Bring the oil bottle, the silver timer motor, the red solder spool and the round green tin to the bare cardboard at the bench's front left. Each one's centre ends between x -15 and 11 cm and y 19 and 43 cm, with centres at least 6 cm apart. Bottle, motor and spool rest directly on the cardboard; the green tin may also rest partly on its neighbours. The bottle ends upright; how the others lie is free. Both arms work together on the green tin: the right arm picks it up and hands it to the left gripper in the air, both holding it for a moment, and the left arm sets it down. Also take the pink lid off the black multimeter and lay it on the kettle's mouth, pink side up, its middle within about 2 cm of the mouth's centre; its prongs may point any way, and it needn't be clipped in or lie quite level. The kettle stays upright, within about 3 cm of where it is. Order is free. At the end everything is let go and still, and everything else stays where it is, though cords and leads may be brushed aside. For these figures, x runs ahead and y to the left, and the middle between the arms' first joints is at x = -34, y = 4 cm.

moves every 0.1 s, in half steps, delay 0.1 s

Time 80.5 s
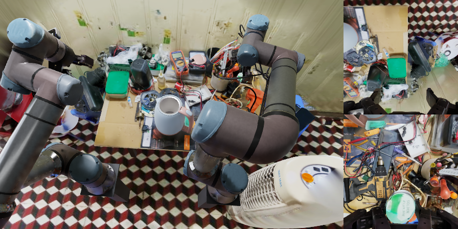C561 R594700413514599499503500600054 L409662396505588546400501509087

R496494498
hold
hold
hold
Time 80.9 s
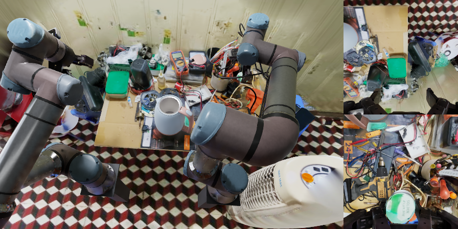C561 R593699412514599499503500600054 L409662396505588546400501509087

hold
R494502499
R478508495497500507490
R450516491492500514490
R417524484485500526490
R381532475478500537490
R348534465470500547490
R317530452461502555490
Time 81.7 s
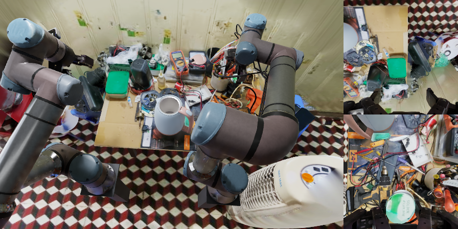C561 R585701410505600494502506600054 L409662396505588546400501509087

R290520435453506560490
R268504423444510565490
R254484411436514568490
R246460402429520568490
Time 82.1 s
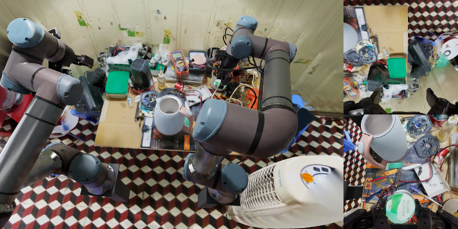C561 R561704404481595476500524597054 L409662396505588546400501509087

R305462421443516552490
R305442421438520548490
R305424421431524545490
R292404420421528544490
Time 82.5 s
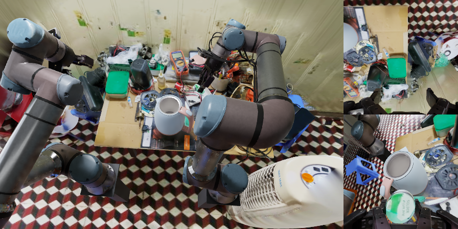C561 R534699393457578456498548587054 L409662396505588546400501509087

R284384422412534543490
R288372432407536539490
R299366446404538531490
R311368462404538524490
